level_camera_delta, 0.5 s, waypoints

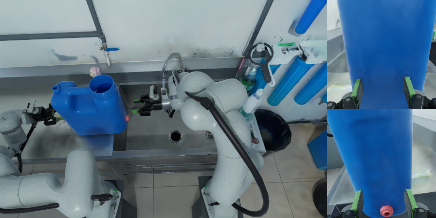R -191 970 622, -99 16 -2, 0 11 99, 65. L -607 1000 601, 100 -1 8, 8 -2 -100, 66. Camera 1149, -2 85 53, 100 2 0

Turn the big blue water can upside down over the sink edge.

R473513507509494514501 L496488498502501501499
